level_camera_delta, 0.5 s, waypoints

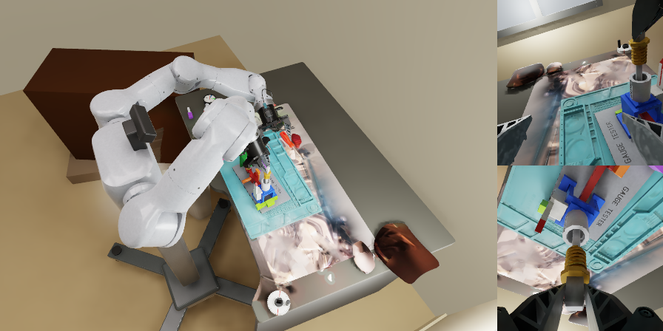R 64 913 624, 43 87 -25, 52 -1 86, 15. L 122 942 766, 38 38 -85, -92 25 -30, 82. Camera 1118, 0 82 57, 100 0 0

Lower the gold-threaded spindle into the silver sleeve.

R500506500500500500485 L500500500500500500501
